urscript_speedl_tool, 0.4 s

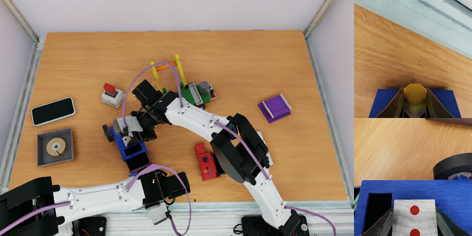R -156 808 276, -67 67 -31, -42 -1 91, 36. L -80 831 120, -10 97 24, -90 1 -44, 20. Camera 863, 1 92 40, 100 -1 0

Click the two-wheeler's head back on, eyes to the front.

speedl(in_tool([-0.001, 0.003, -0.005, -0.04, -0.03, -0.03]), a=5) # right
rq_move(167) # right
speedl(in_tool([-0.013, 0.000, 0.004, 0.00, 0.00, 0.00]), a=5) # left
rq_move(239) # left
